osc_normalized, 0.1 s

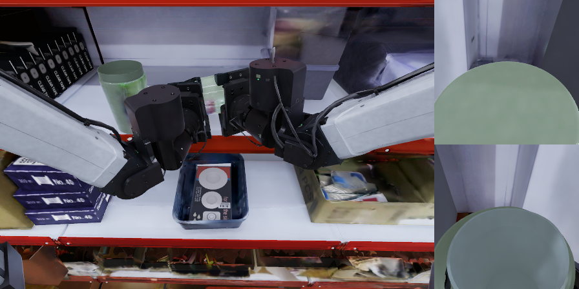R 362 4 114, 89 44 -12, -9 -9 -99, 82. L 356 55 107, 98 -20 2, 1 14 99, 81. Camera -73 6 332, 77 2 -64, 2 -100 0

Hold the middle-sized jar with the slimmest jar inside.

[0.004, -0.006, 0.006, -0.005, -0.004, -0.009, -1.00, -0.002, 0.000, 0.001, 0.000, 0.000, 0.000, 0.19]
